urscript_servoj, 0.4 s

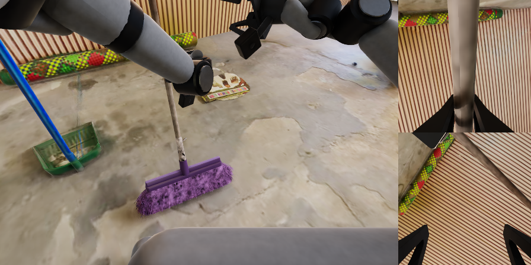R joints -38 46 -18 -122 -47 -26 -29, 575 -7 627, 61 76 -22, -28 47 83, 80. L joints -103 17 -115 -89 -46 36 -77, 602 161 485, 69 66 -30, -66 74 13, 18. Torso joints 38. Base. Camera 64 60 758, 70 0 -72, 0 -100 0
servoj([-0.6611, 0.8026, -0.3189, -2.1368, -0.8202, -0.4534, -0.5143]) # right
rq_move(30) # right
servoj([-1.8016, 0.2935, -2.0053, -1.5502, -0.8046, 0.6336, -1.3437]) # left
rq_move(203) # left
set_torso([0.038])
set_base([0.000, 0.000, 0.0000])

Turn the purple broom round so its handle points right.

servoj([-1.0227, 0.5638, -0.4636, -1.9024, -1.2553, -0.6616, -0.5652]) # right
rq_move(25) # right
rq_move(255) # left
set_base([0.000, 0.000, -0.0004])
